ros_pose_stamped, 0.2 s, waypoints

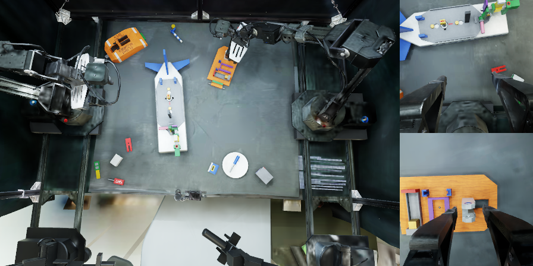R 253 -121 50, 13 36 -92, 95 -33 0, 33. L -3 267 256, -1 -48 -88, -100 0 1, 60. Camera -248 -16 963, 18 0 -98, 3 -100 0
right_pose: {position: {x: 0.2527, y: -0.1206, z: 0.0504}, orientation: {x: -0.798, y: -0.570, z: -0.160, w: 0.113}}
right_gripper: {position: 0.0334}
left_pose: {position: {x: -0.0035, y: 0.2670, z: 0.2562}, orientation: {x: 0.685, y: -0.684, z: 0.173, w: 0.178}}
left_gripper: {position: 0.0596}

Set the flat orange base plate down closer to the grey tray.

right_pose: {position: {x: 0.2516, y: -0.1207, z: 0.0504}, orientation: {x: -0.798, y: -0.570, z: -0.160, w: 0.113}}
right_gripper: {position: 0.0000}
left_pose: {position: {x: -0.0033, y: 0.2670, z: 0.2563}, orientation: {x: 0.685, y: -0.684, z: 0.173, w: 0.179}}
left_gripper: {position: 0.0604}
